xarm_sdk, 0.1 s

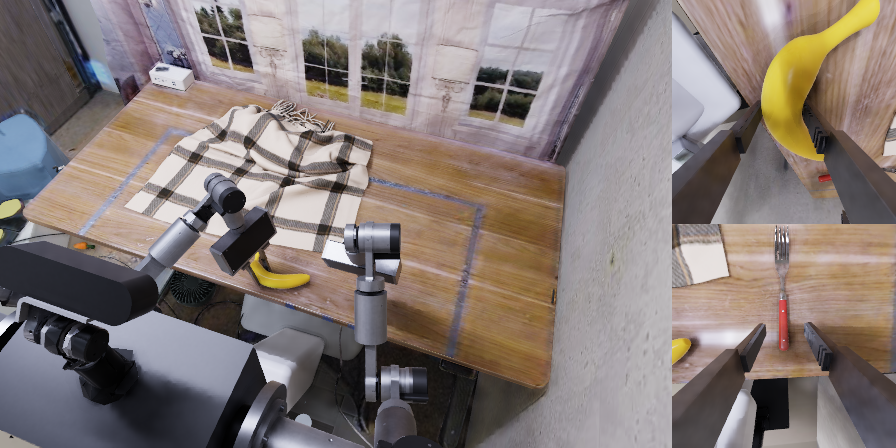R 482 -199 88, 33 -7 -94, -1 -100 7, 40. L 435 69 21, -8 -26 -96, 95 -30 0, 39. Camera -95 -313 1067, 57 20 -80, 33 -95 0
right.set_servo_cartesian([481.6, -198.9, 88.3, 175.8, -19.5, 0.8])
right.set_gripper_position(369)
left.set_servo_cartesian([434.6, 69.1, 21.4, 179.8, 15.8, 72.4])
left.set_gripper_position(358)

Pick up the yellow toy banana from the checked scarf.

right.set_servo_cartesian([481.7, -199.0, 92.8, 176.0, -20.0, 0.6])
right.set_gripper_position(368)
left.set_servo_cartesian([434.4, 68.9, 21.4, 179.9, 15.9, 72.5])
left.set_gripper_position(0)
